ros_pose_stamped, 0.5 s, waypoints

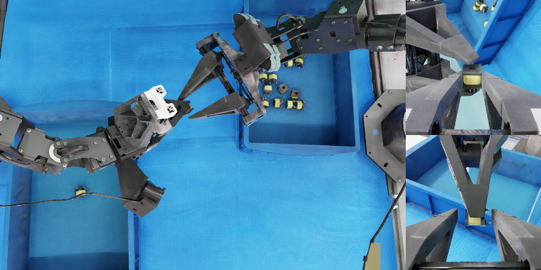R 8 6 223, -50 84 -24, 86 51 1, 30. L -1 22 222, 44 -74 -50, -25 44 -86, 14. Camera -163 9 802, 21 -4 -98, 0 -100 4
right_pose: {position: {x: 0.0080, y: 0.0063, z: 0.2231}, orientation: {x: -0.385, y: -0.686, z: -0.309, w: 0.534}}
right_gripper: {position: 0.0303}
left_pose: {position: {x: -0.0009, y: 0.0220, z: 0.2224}, orientation: {x: -0.227, y: 0.837, z: -0.480, w: 0.133}}
left_gripper: {position: 0.0137}

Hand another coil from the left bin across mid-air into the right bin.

right_pose: {position: {x: 0.0088, y: 0.0067, z: 0.2189}, orientation: {x: -0.388, y: -0.689, z: -0.306, w: 0.531}}
right_gripper: {position: 0.0000}
left_pose: {position: {x: -0.0009, y: 0.0220, z: 0.2224}, orientation: {x: -0.226, y: 0.837, z: -0.480, w: 0.133}}
left_gripper: {position: 0.0000}
